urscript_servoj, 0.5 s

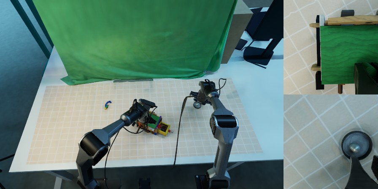R joints -2 124 -98 -3 59 32, 467 -328 58, 16 -6 -99, -55 -83 -4, 23. L joints -46 106 -83 6 55 -18, 327 22 110, 24 -13 -96, -45 -89 1, 14. Camera -112 33 1027, 56 0 -83, -2 -100 -2
servoj([-0.0405, 2.1599, -1.7032, -0.0466, 1.0361, 0.5638]) # right
rq_move(196) # right
servoj([-0.7974, 1.8579, -1.4534, 0.1035, 0.9593, -0.3175]) # left
rq_move(220) # left

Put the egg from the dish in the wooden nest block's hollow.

servoj([-0.0407, 2.2095, -1.6741, -0.0521, 0.9511, 0.5680]) # right
rq_move(255) # left
